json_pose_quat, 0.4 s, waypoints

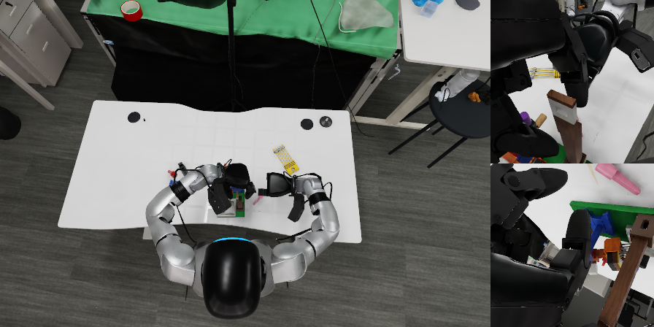R 268 -126 85, 27 22 -94, -22 96 16, 27, tips 4 68 133, 2 103 128, -42 45 65. L 225 -12 186, -24 0 -97, 1 100 -1, 40, tips 12 -60 128, 11 -108 133, -36 -43 61. Camera -3 -33 1091, 36 0 -93, -2 -100 0
{"right": {"position": [0.268, -0.126, 0.085], "rotation": [0.148, -0.096, 0.980, 0.095], "gripper": 0.027, "thumb": [0.004, 0.068, 0.133], "index": [0.002, 0.103, 0.128], "middle": [-0.042, 0.045, 0.065]}, "left": {"position": [0.225, -0.012, 0.186], "rotation": [0.122, -0.006, -0.993, 0.003], "gripper": 0.040, "thumb": [0.012, -0.060, 0.128], "index": [0.011, -0.108, 0.133], "middle": [-0.036, -0.043, 0.061]}}

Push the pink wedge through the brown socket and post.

{"right": {"rotation": [0.149, -0.096, 0.980, 0.095], "gripper": 0.034}, "left": {"position": [0.251, 0.018, 0.220], "rotation": [0.132, 0.019, -0.991, 0.019], "gripper": 0.046, "middle": [-0.036, -0.043, 0.060]}}
